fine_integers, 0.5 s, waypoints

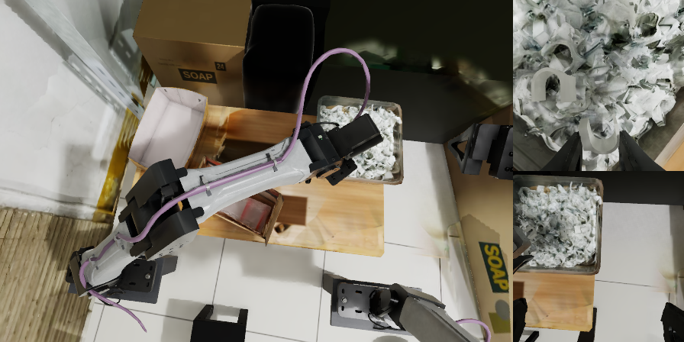R 282 -351 311, 45 2 -89, 3 -100 -1, 90. L 313 -179 85, 28 -36 -89, -74 -67 4, 24. Camera 102 -14 701, 26 3 -97, 11 -99 0
28154,-35143,31080,-30413,-382,-7298,8960,31333,-17891,8470,26125,-11507,5990,2408

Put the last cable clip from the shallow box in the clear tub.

28139,-35137,31079,-30411,-382,-7294,8960,32492,-18344,9083,26132,-11356,6702,1906
